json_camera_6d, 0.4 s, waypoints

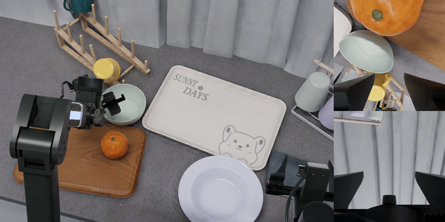R 304 114 1038, 17 -77 62, -99 -13 10, 89. L -187 -3 1339, 3 -6 100, -92 39 5, 51. Camera 1220, 0 -55 -83
{"right": {"position": [0.304, 0.114, 1.038], "rotation": [-0.006, 0.629, 0.777, -0.986, -0.134, 0.101], "gripper": 0.089}, "left": {"position": [-0.187, -0.003, 1.339], "rotation": [0.389, 0.920, 0.042, -0.921, 0.387, 0.051], "gripper": 0.051}}

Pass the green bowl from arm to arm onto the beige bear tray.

{"right": {"position": [0.304, 0.114, 1.038], "rotation": [-0.006, 0.629, 0.777, -0.986, -0.134, 0.101], "gripper": 0.089}, "left": {"position": [-0.187, -0.001, 1.355], "rotation": [0.408, 0.913, -0.010, -0.912, 0.408, 0.032], "gripper": 0.050}}
